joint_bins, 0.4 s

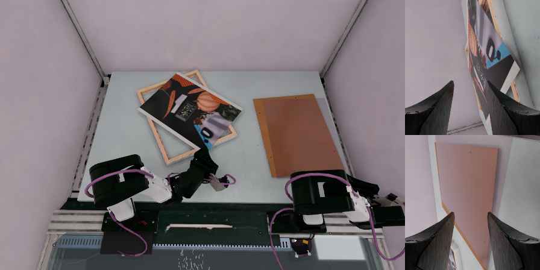R joints -94 67 18 -9 -59 24, 143 -491 86, 84 -33 -43, -47 -6 -88, 40. L joints -68 96 21 56 -34 80, 247 27 104, 81 -52 -27, -22 16 -96, 39. Camera -167 14 959, 50 3 -87, 1 -100 -2

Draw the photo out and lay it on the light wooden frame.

127 132 128 127 128 126 124 128 128 128 128 128 128 124
